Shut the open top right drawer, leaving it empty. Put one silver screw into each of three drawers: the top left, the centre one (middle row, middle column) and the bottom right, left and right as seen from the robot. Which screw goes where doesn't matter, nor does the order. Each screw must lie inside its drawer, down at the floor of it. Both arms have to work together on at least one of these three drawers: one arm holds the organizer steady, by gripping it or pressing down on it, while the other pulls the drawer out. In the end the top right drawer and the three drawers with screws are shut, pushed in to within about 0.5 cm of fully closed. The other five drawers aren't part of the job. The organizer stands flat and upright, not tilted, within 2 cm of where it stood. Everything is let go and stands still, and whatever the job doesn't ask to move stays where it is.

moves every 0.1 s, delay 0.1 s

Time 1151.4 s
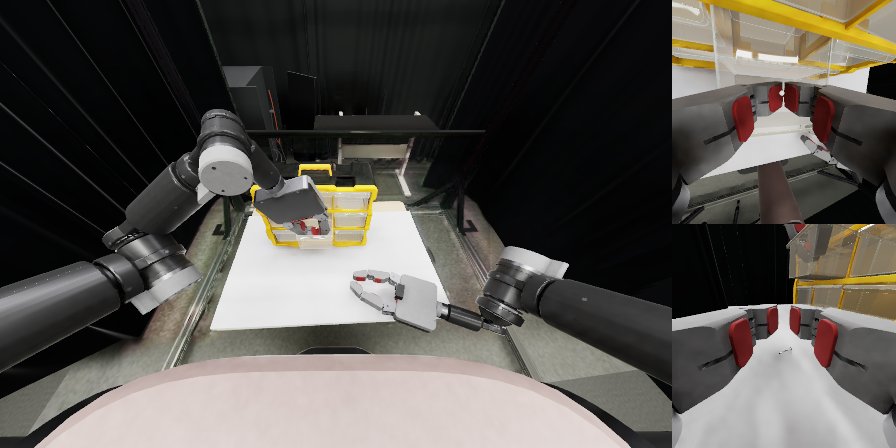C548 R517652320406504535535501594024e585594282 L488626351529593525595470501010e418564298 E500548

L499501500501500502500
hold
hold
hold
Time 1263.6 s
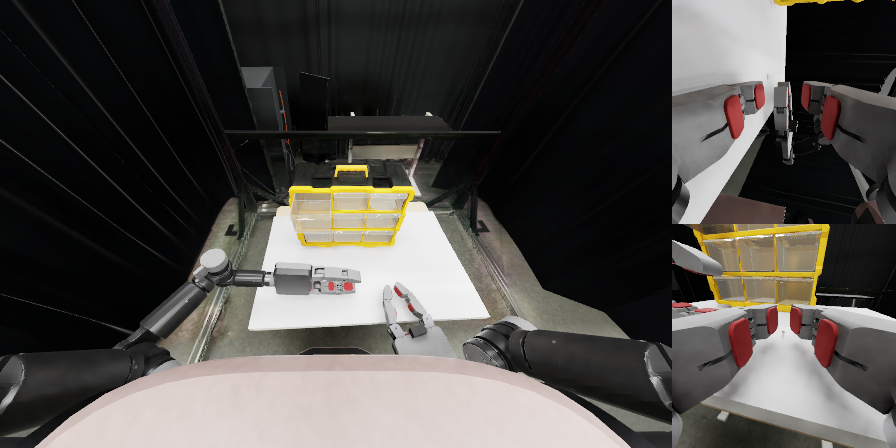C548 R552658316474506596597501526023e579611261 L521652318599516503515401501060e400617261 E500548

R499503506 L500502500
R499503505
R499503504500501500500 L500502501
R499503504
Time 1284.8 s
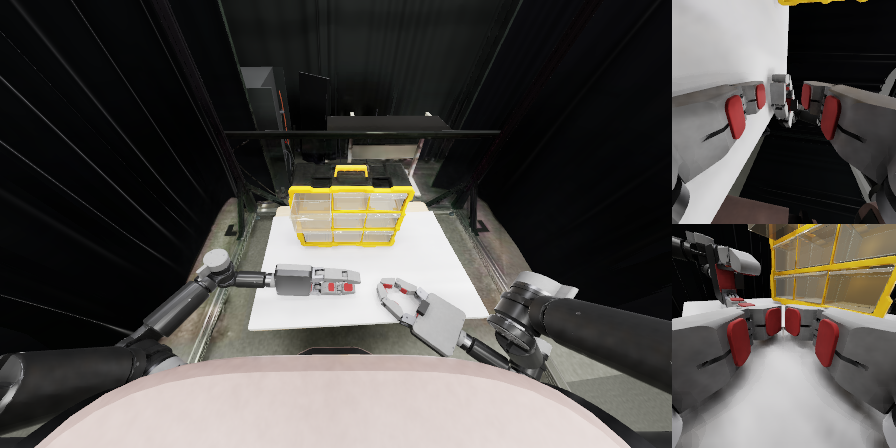C548 R542661321421505562562500579009e595605275 L521654318599515503515401501060e400617262 E500548

R498501499500493500500
R498501500500493500500
R499500500500496500500
R499500500500497500500
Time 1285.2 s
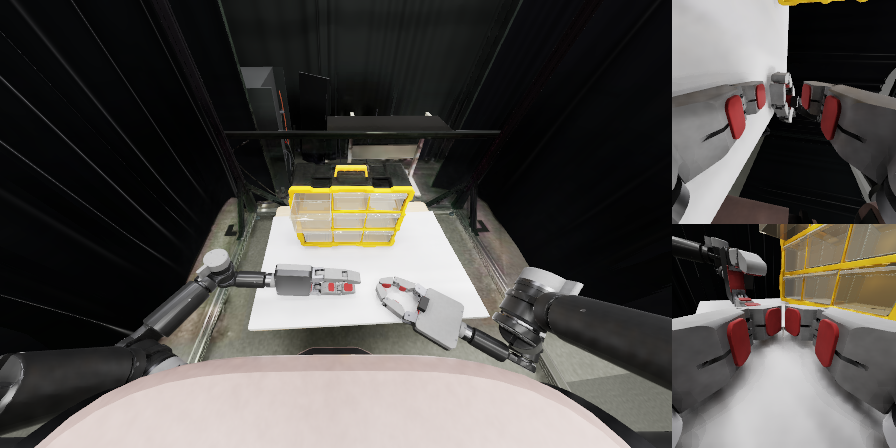C548 R541661321416505554554500584009e598604276 L521654318599515503515401501060e400617262 E500548

R498501499500495500500
R498501499500496500500
R499501500500496500500
R498501500500495500500
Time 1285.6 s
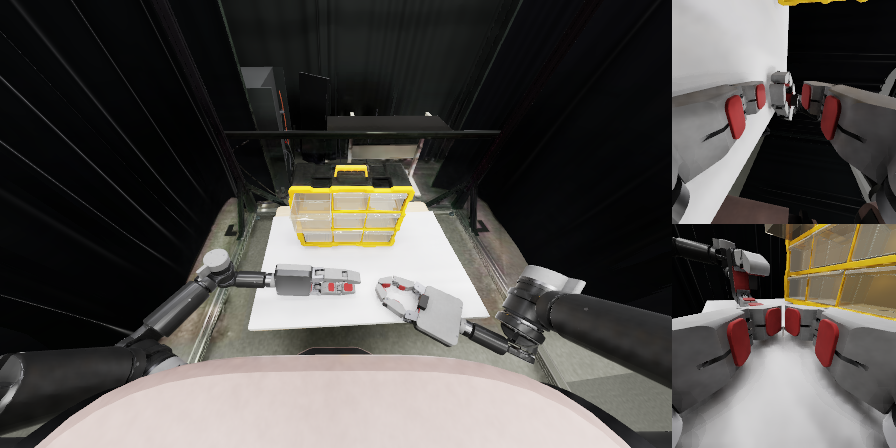C548 R541661320413505548548501588009e600603276 L521654318599515503515401501060e400617262 E500548

R499500499500497500500
R499500499500497500500
R498501499500495500500
R498501500500495500500
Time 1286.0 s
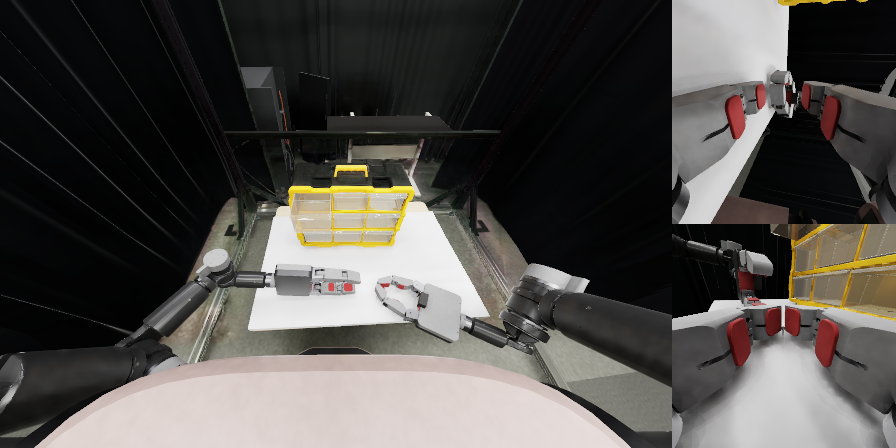C548 R540661320410505543543500590009e602603277 L521654318599515503515401501060e400617262 E500548

R498501500500495500500
R499500499500496500500
R499500499500497500500
R499501500500497500500
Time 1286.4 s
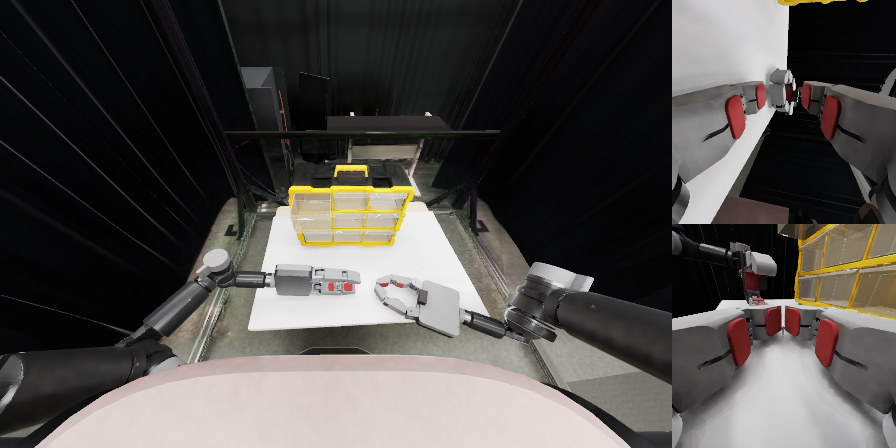C548 R539661320408505538538500593009e605603277 L521654318599515503515401501060e400617262 E500548

hold
hold
R499501500500499500500
R499501500
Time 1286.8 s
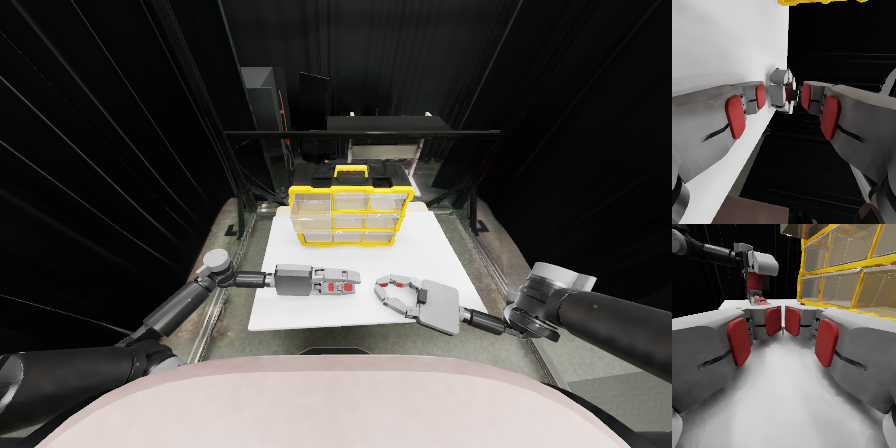C548 R539661320407505535535500593009e606603277 L521654318599515503515401501060e400617262 E500548

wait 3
R500500500
hold
R498498499
R497496499
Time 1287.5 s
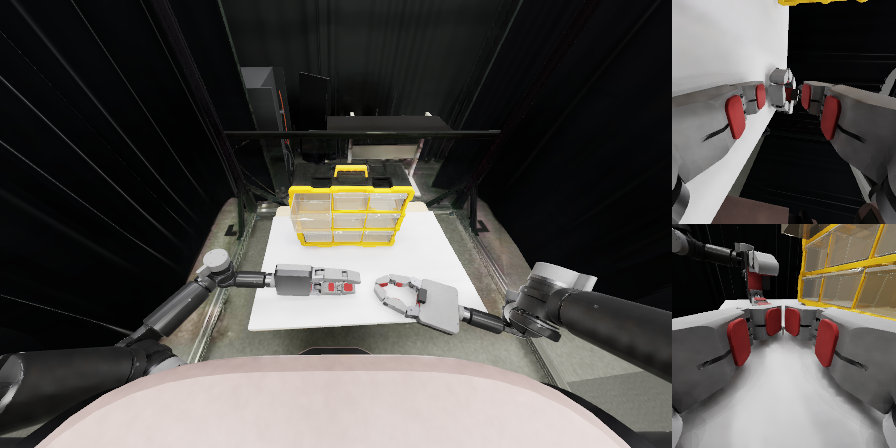C548 R539661320406505535535500594009e606602277 L521654318599515503515401501060e400617262 E500548

R495494499
R495493499
R494493500
R494493499500500501500
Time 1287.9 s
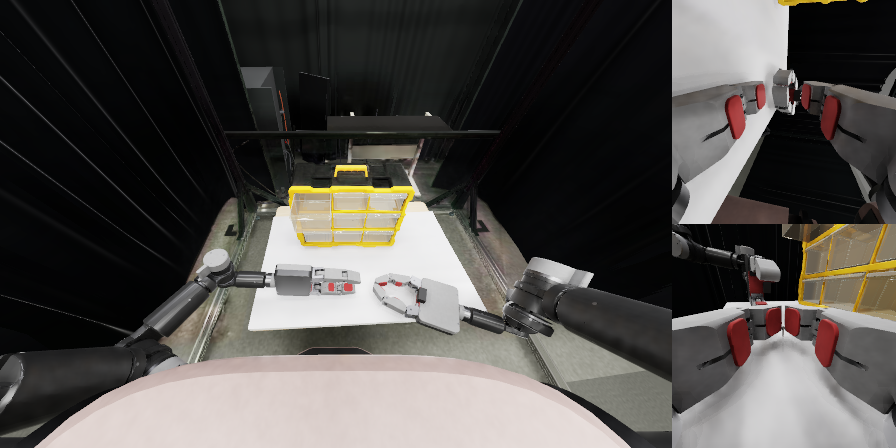C548 R537658319406505535535501594009e603601279 L521654318599515503515401501060e401617262 E500548

R494493499 L504501500
R494493499 L509501500
R494493499 L510500500
R495493500 L510500500
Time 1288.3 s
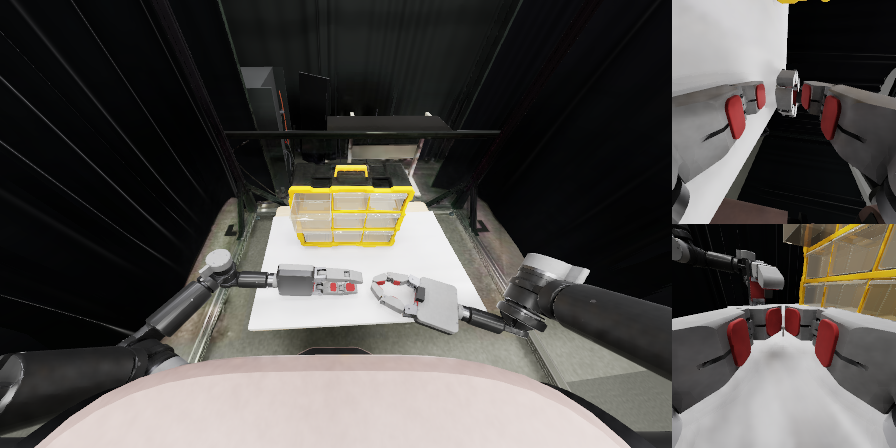C548 R535655319406504535535501594009e600599281 L524654318599515503515401501060e402617262 E500548

R496496500 L510500499
R497498500 L510500499
L510500499
L510501499
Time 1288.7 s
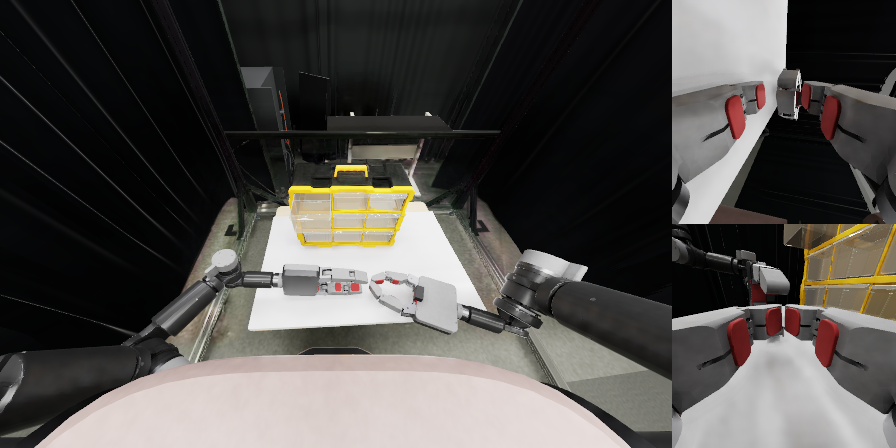C548 R533653319406504535535501594009e597597282 L528654318599515503515401501060e404616263 E500548

L510501499
L509500500
L508500500
L507500500
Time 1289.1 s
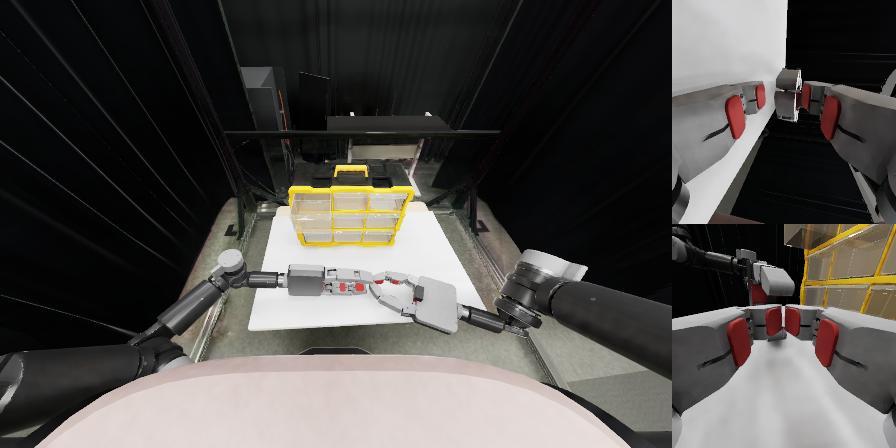C548 R533653319406504535535501594009e597597282 L532654318599515503515401502060e407616264 E500548

L507500500
L505501500
L504501499
L504500500
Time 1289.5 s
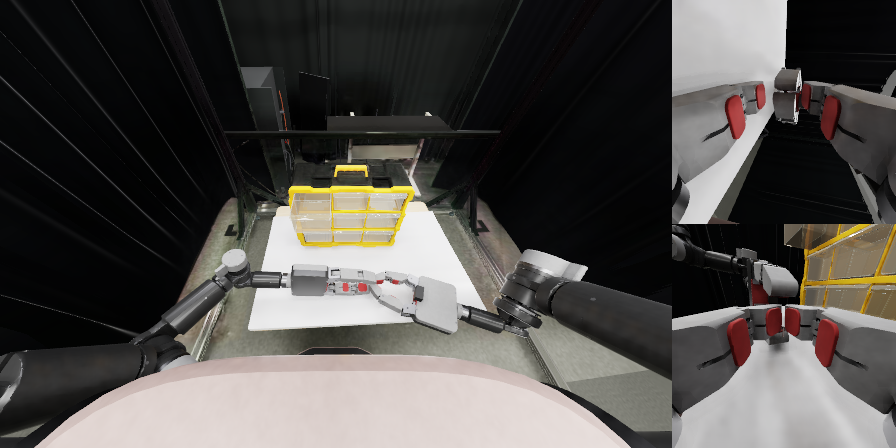C548 R533653319406504535535501594009e597597282 L534654318599515503515401501060e408616264 E500548

L505500500
L504501500
L504501500
L504500500
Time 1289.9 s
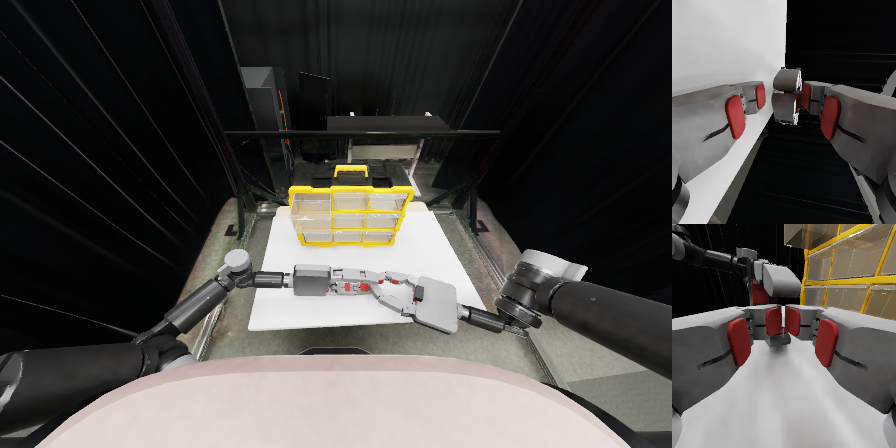C548 R533653319406504535535501594009e597597282 L536654318599515503515401502060e409615264 E500548

L503500500
L502500500
L502501499
L503501499
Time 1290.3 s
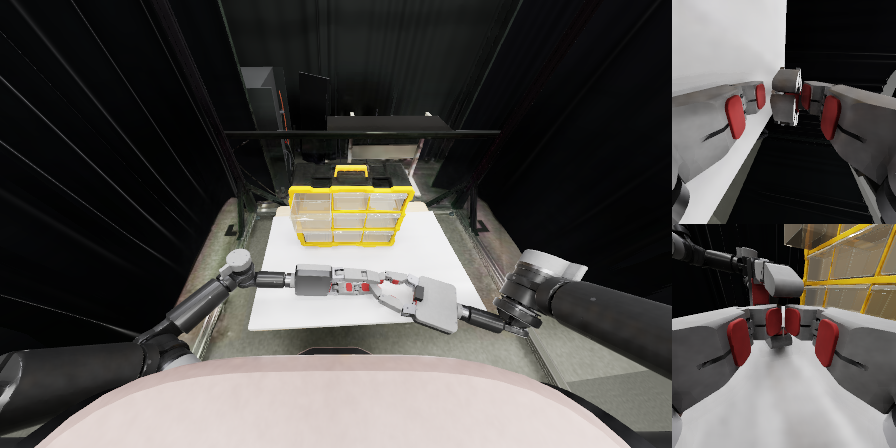C548 R533653319406504535535501594009e597597282 L537654318599515503515401501060e410615265 E500548

R500501500 L503500500
R500502500 L502500500
L502501500
L502501500
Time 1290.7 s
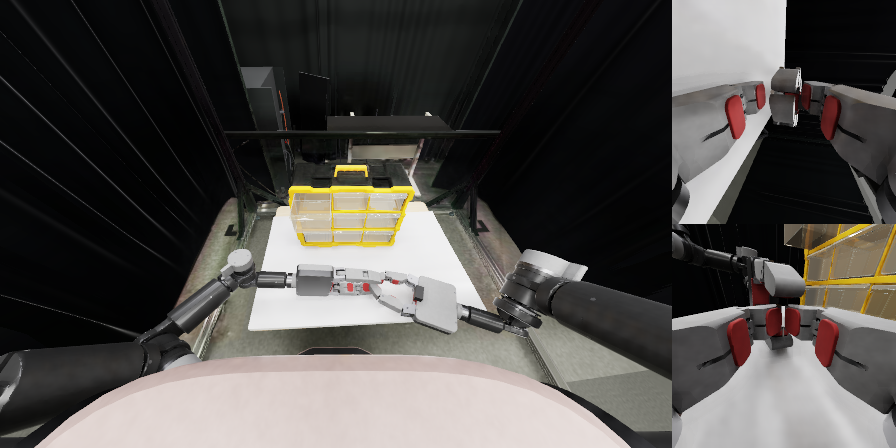C548 R533653319406504535535501594009e597597282 L538654318599515503515401501060e411615265 E500548

R500502500 L503500500
R500502500
R500503500
R501502500
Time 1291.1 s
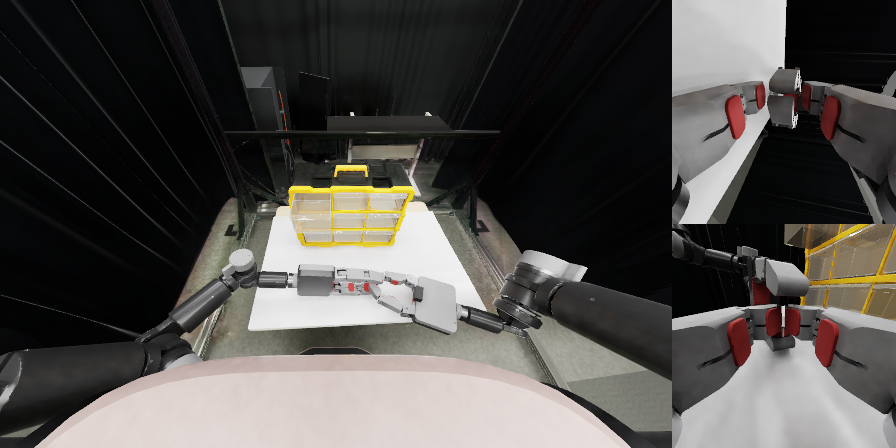C548 R533654319406504535535501594009e597598282 L539654318599515503515401502060e411615265 E500548

hold
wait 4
L501501500
L502501500
L503500500
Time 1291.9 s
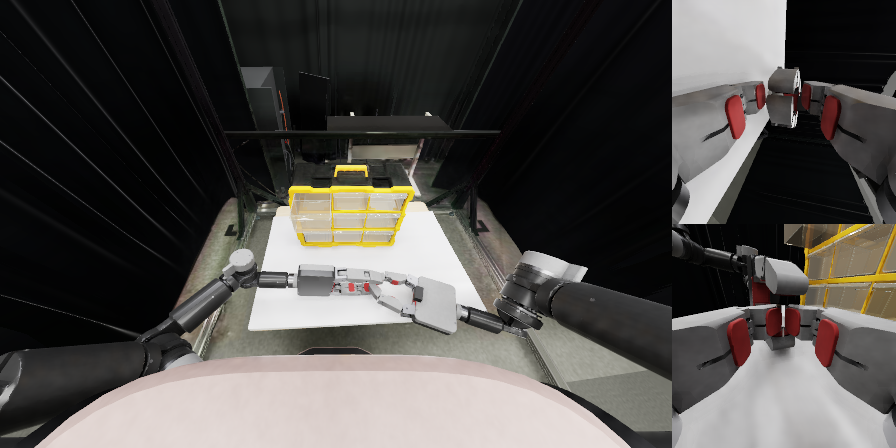C548 R533654319406504535535501594009e598598281 L539654318599515503515401502060e412615265 E500548

L502500500
R499502500
R500503500
R500503500
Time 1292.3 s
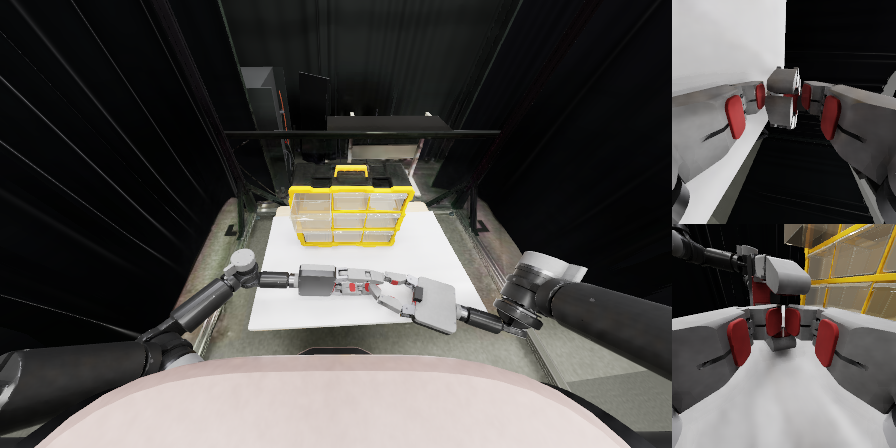C548 R533654319406504535535501594009e598598281 L540654318599515503515401501060e412615265 E500548

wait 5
L499501500
hold
hold
R500500500500500501506
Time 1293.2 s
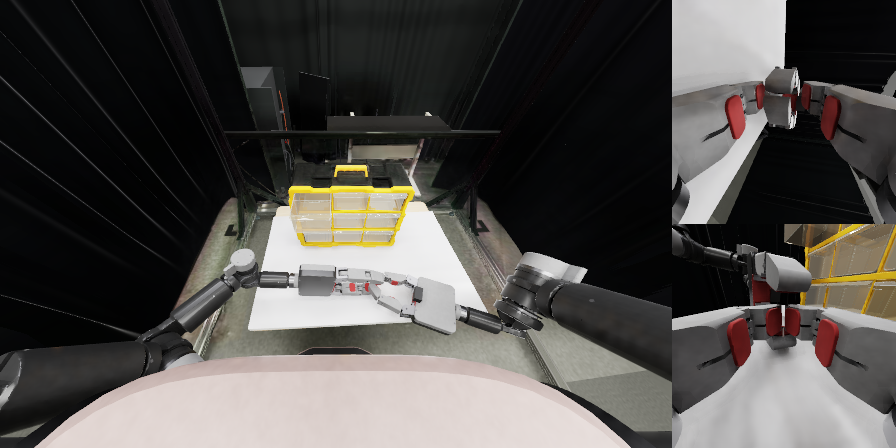C548 R533655319406504535535501594009e598599281 L540654318599515503515401501060e412615265 E500548

R500500500500500501506
hold
hold
hold
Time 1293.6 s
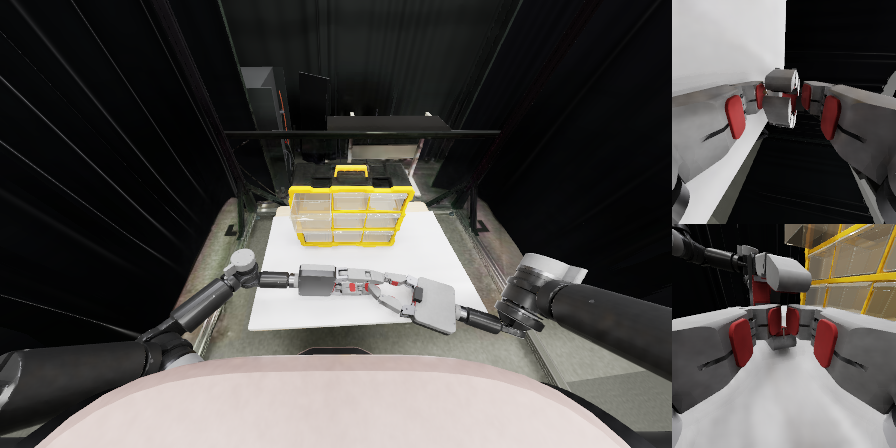C548 R533655319406503535535501594014e599599281 L540654318599515503515401501060e412615265 E500548

hold
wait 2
R500501500500500500506
R500501500500500500506
hold
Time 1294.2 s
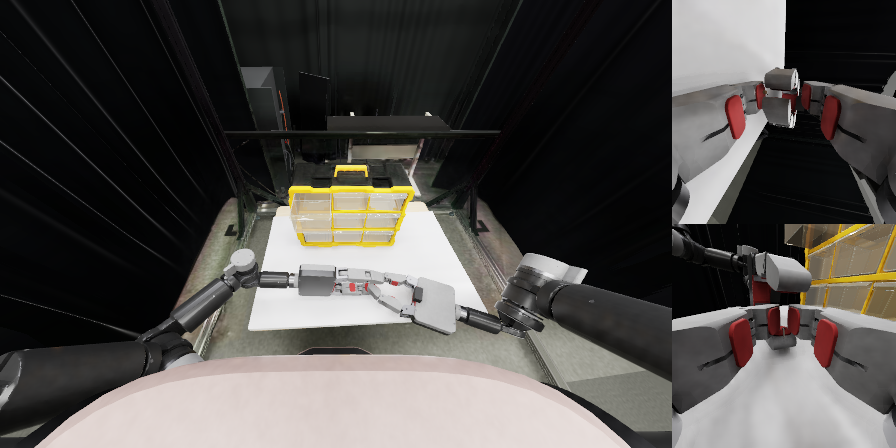C548 R533655319406503535535501594019e599599281 L540654318599515503515401501060e412615265 E500548

hold
hold
hold
hold
hold
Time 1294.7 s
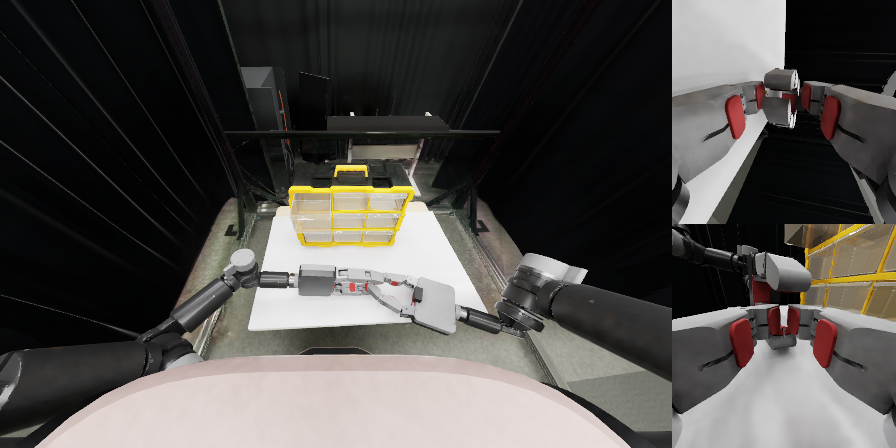C548 R533655319406503535535501594019e599599281 L540654318599515503515401501060e412615265 E500548

hold
hold
R500500500500500500506
R500500500500500500505
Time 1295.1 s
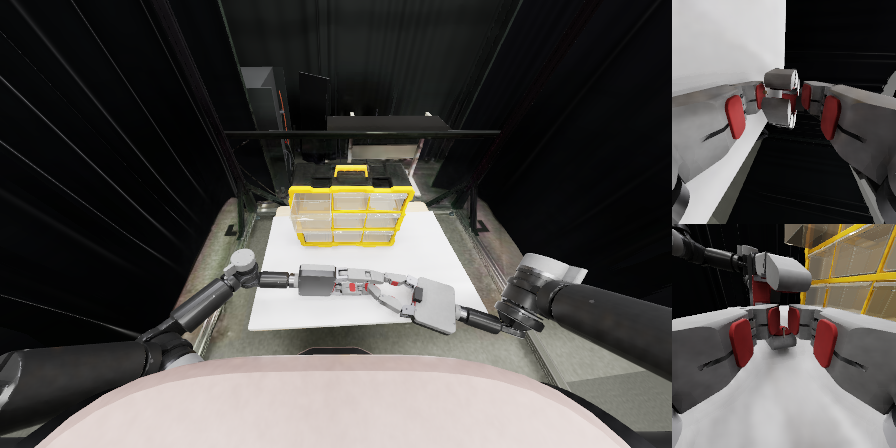C548 R533655319406503535535501594021e599599281 L540654318599515503515401501060e412615265 E500548

hold
hold
hold
hold
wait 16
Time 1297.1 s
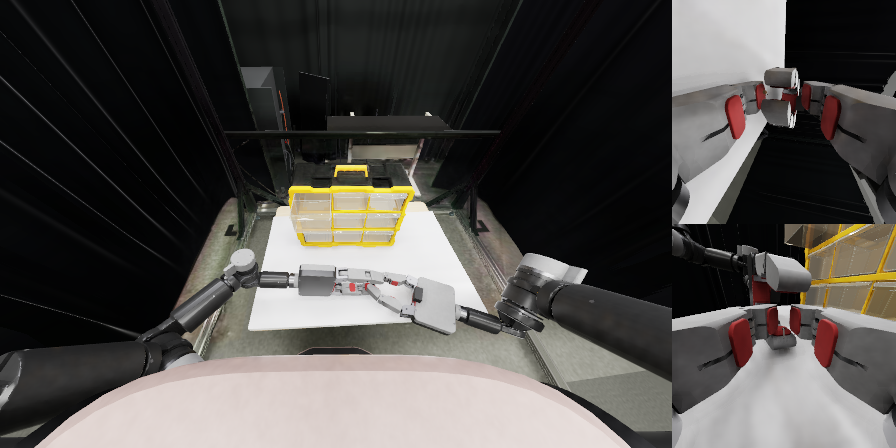C548 R533655319406503535535501594024e599599281 L540654318599515503515401501060e412615265 E500548

hold
hold
hold
hold
hold
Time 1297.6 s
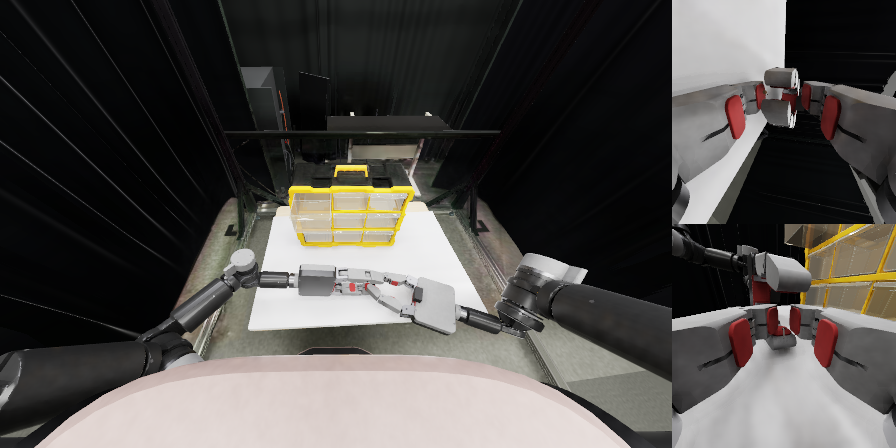C548 R533655319406503535535501594024e599599281 L540654318599515503515401501060e412615265 E500548

hold
hold
hold
hold
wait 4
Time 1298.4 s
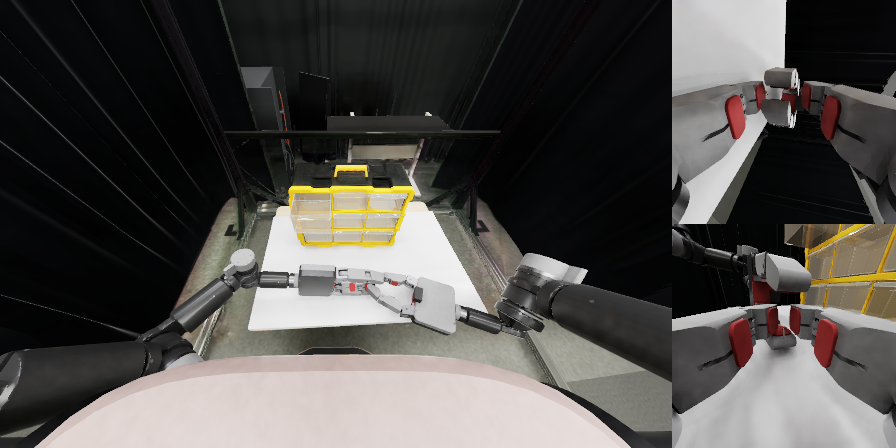C548 R533655319406503535535501594024e599599281 L540654318599515503515401501060e412615265 E500548

hold
hold
hold
hold
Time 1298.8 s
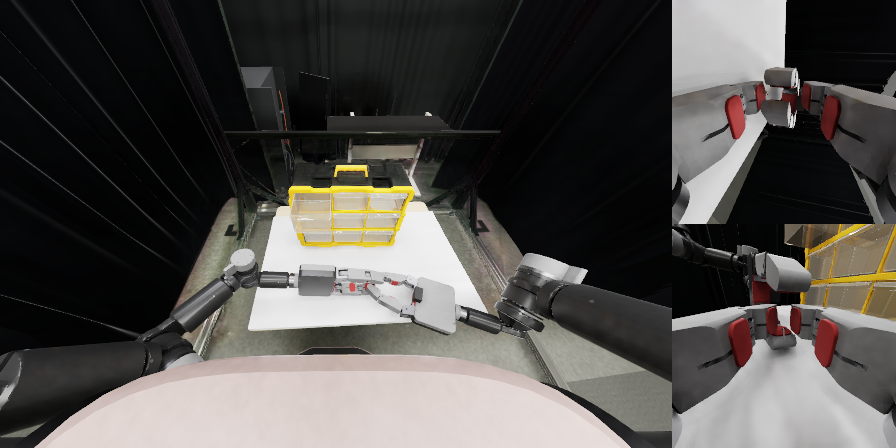C548 R533655319406503535535501594024e599599281 L540654318599515503515401501060e412615265 E500548

hold
hold
hold
hold
hold
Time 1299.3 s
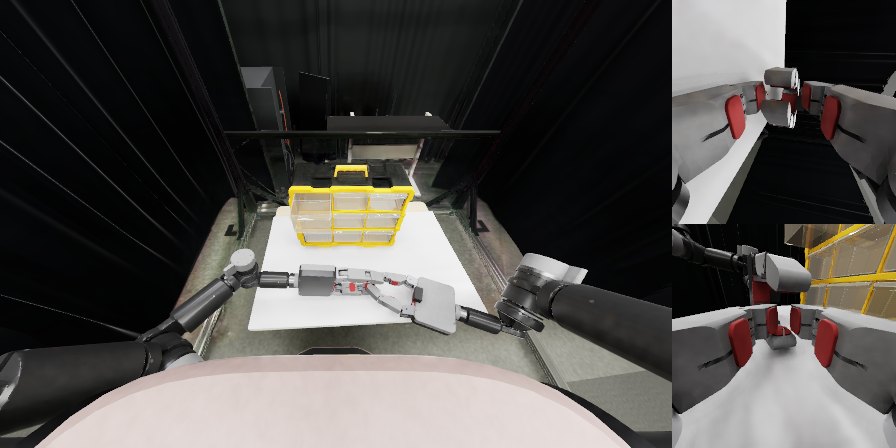C548 R533655319406503535535501594024e599599281 L540654318599515503515401501060e412615265 E500548

hold
hold
hold
hold
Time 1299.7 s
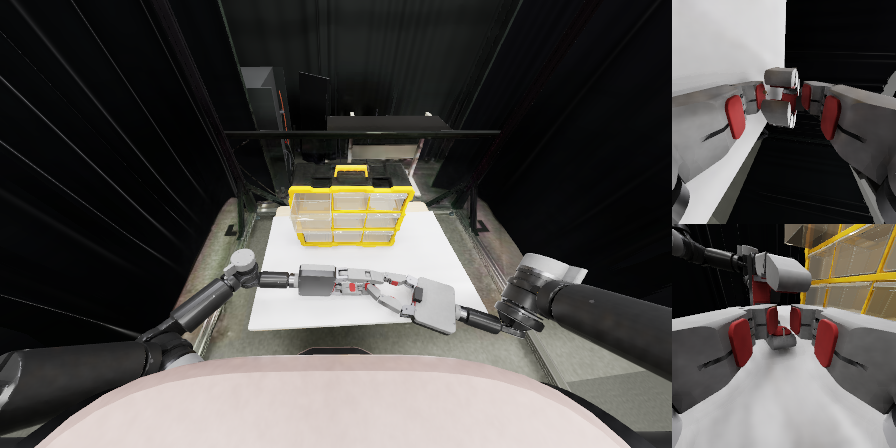C548 R533655319406503535535501594023e599599281 L540654318599515503515401501060e412615265 E500548

hold
hold
hold
hold
hold
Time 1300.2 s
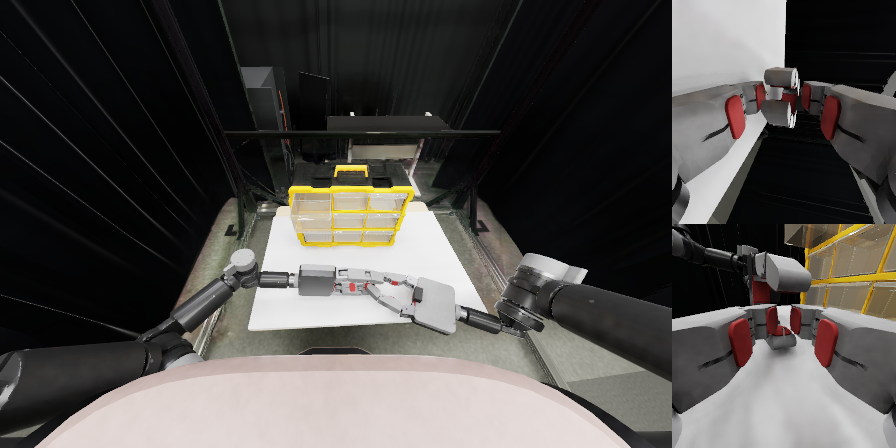C548 R533655319406503535535501594024e599599281 L540654318599515503515401501060e412615265 E500548

hold
hold
hold
hold
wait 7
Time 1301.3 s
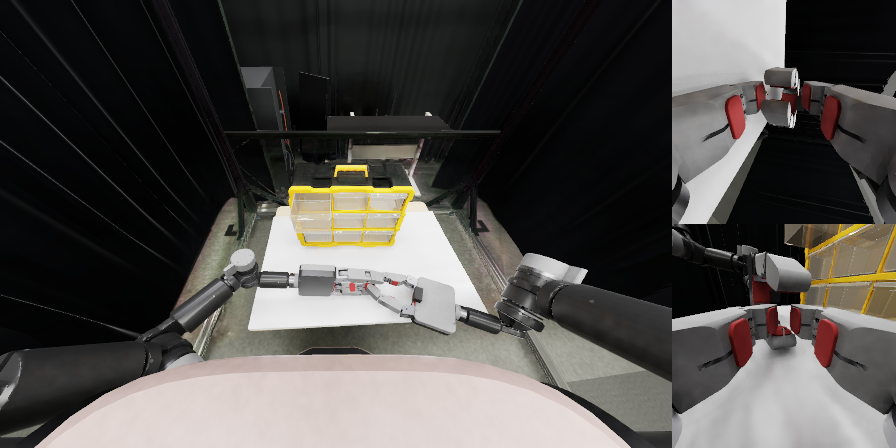C548 R533655319406503535535501594024e599599281 L540654318599515503515401501060e412615265 E500548

hold
hold
hold
hold
hold
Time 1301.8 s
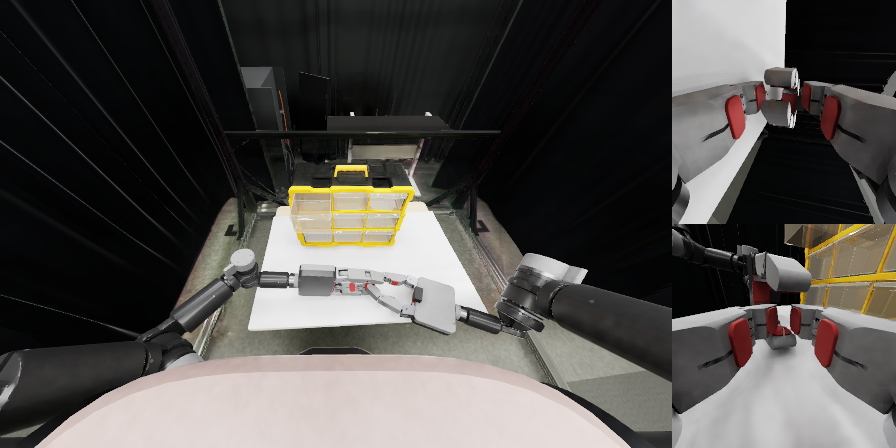C548 R533655319406503535535501594024e599599281 L540654318599515503515401501060e412615265 E500548

hold
hold
hold
hold
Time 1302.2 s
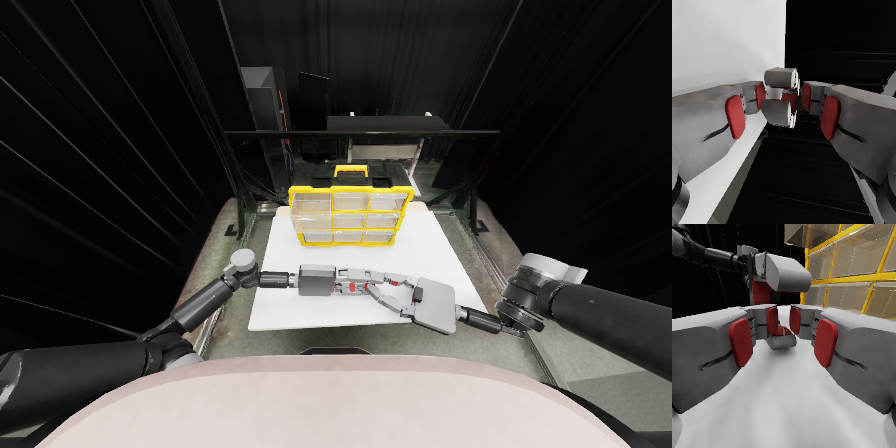C548 R533655319406503535535501594024e599599281 L540654318599515503515401501060e412615265 E500548

hold
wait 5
R500499500
R500497500
R504497499
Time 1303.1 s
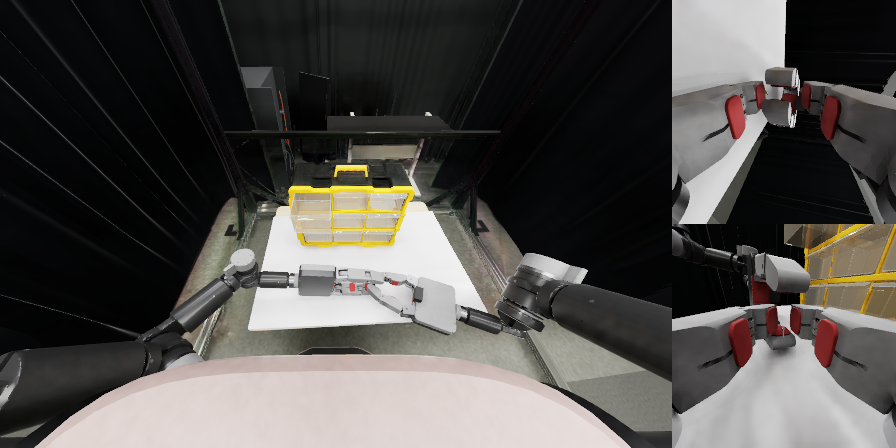C548 R533655319406503535535501594024e599599281 L540654318599515503515401501060e412615265 E500548

R507498498
R508500496
R510501496
R509501497
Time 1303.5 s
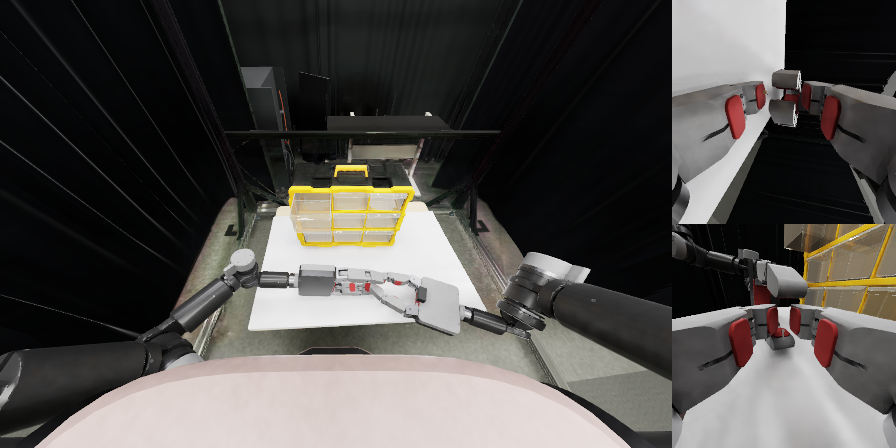C548 R536653318406503535535501594024e600599281 L540654318599515503515401501060e412615265 E500548

R509501497
R508501497
R507501497
R506501498
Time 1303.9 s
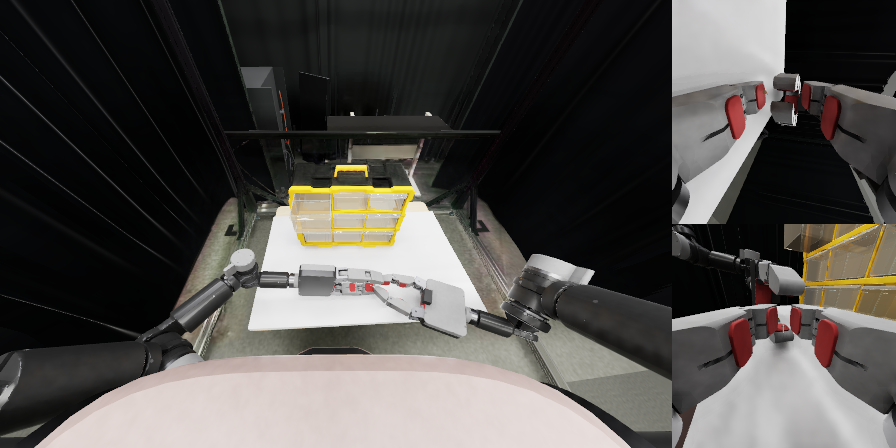C548 R539654316406503535535501594024e602599280 L540654318599515503515401501060e412615265 E500548

R505501498
R505500498
R504500499
R504501499
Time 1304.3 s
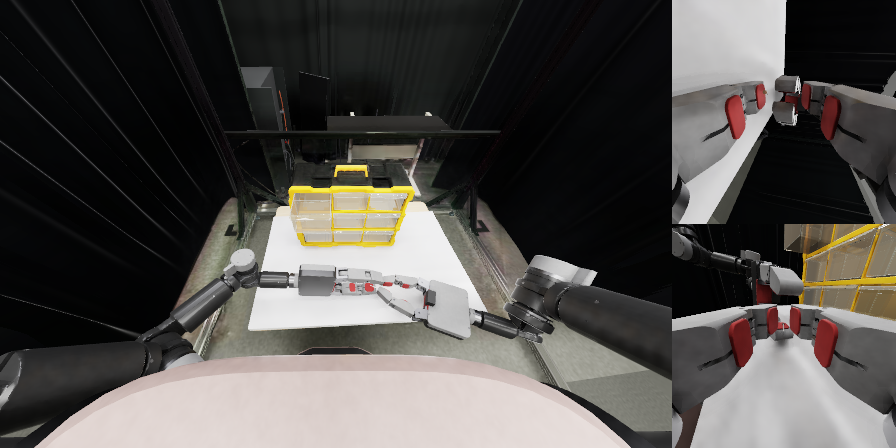C548 R542654316406503535535501594024e604600280 L540654318599515503515401501060e412615265 E500548

R504501498
R503501498
R503501499
R503500499
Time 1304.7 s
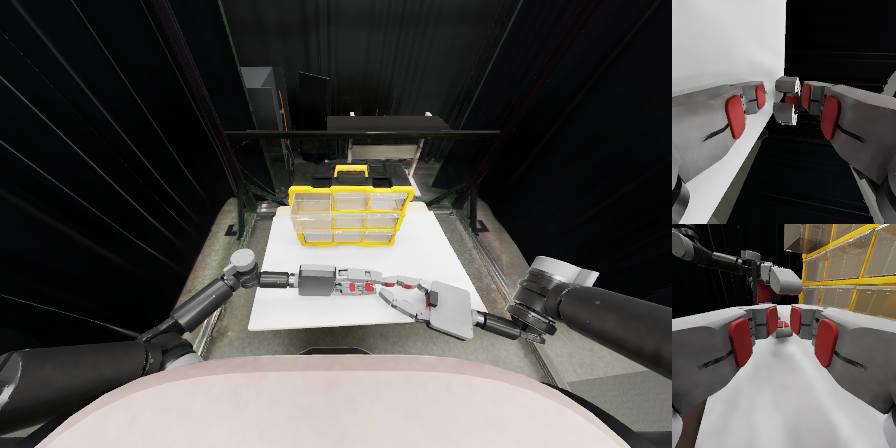C548 R543654315406503535535501594024e605600279 L540654318599515503515401501060e412615265 E500548

R503500499
R502501499
R502501499
R502500499
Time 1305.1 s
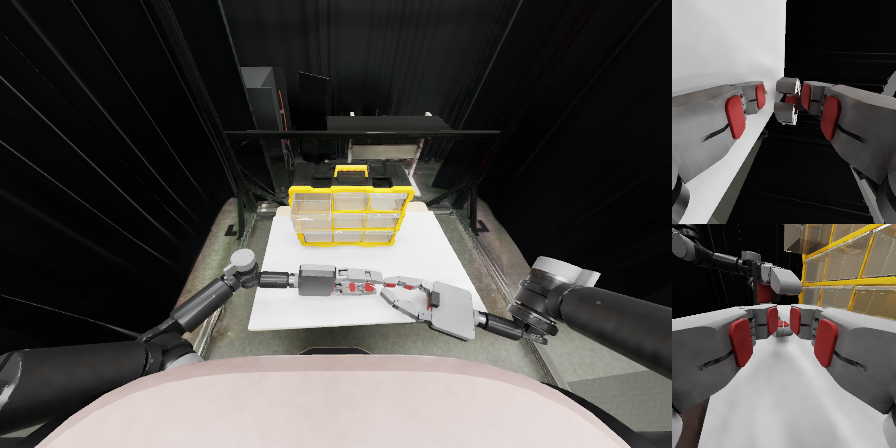C548 R544654315406503535535501594024e606600279 L540654318599515503515401501060e412615265 E500548

R502500499
R502501499
R503501499
R503501499
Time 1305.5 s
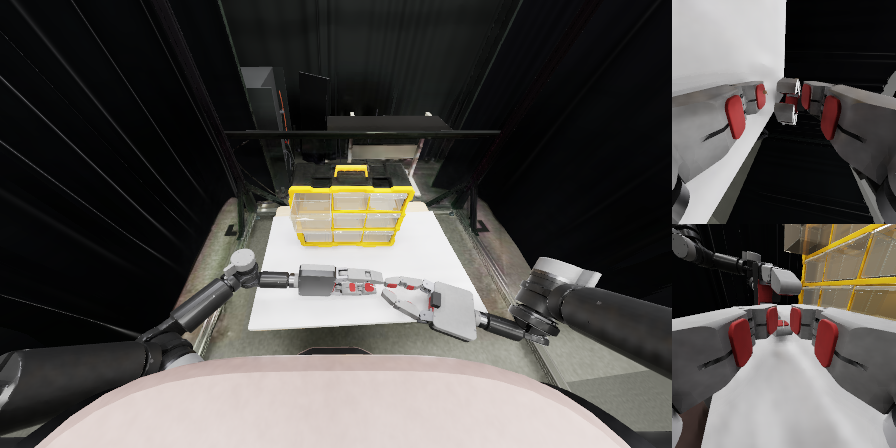C548 R545654314406503535535501594024e606601279 L540654318599515503515401501060e412615265 E500548

R502500499
R502500499
hold
hold
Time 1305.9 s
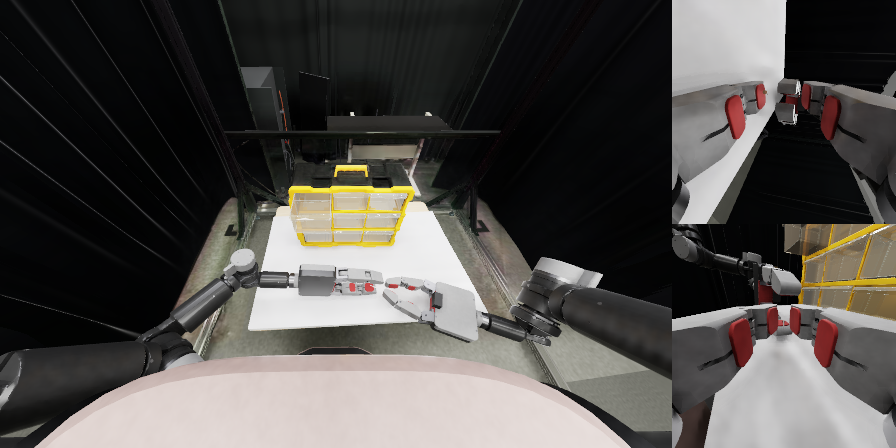C548 R546654314406503535535501594024e607601279 L540654318599515503515401501060e412615265 E500548

Le497499504
Le497499504
hold
hold
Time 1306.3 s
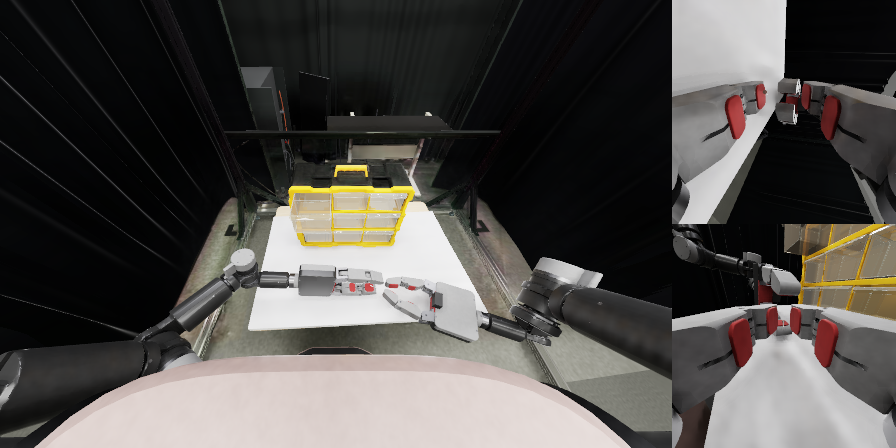C548 R546654314406503535535501594024e607601279 L540654318599515503515401501060e411614266 E500548

hold
L500500500500500500491
L500500500500500500491
hold
